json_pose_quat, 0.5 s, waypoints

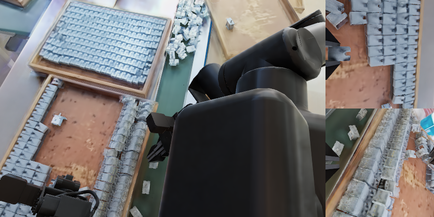R 188 -121 108, 51 53 -68, 53 -81 -23, 5. L 407 23 166, 46 -21 -86, -13 -98 17, 21. Camera 124 32 830, 9 -41 -91, -98 -22 0
{"right": {"position": [0.188, -0.121, 0.108], "rotation": [0.212, -0.891, -0.218, -0.336], "gripper": 0.005}, "left": {"position": [0.407, 0.023, 0.166], "rotation": [0.098, 0.964, -0.041, 0.243], "gripper": 0.021}}

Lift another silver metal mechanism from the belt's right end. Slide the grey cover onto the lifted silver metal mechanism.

{"right": {"position": [0.188, -0.126, 0.138], "rotation": [0.260, -0.881, -0.230, -0.323], "gripper": 0.000}, "left": {"position": [0.395, 0.020, 0.167], "rotation": [0.148, 0.948, -0.113, 0.259], "gripper": 0.000}}
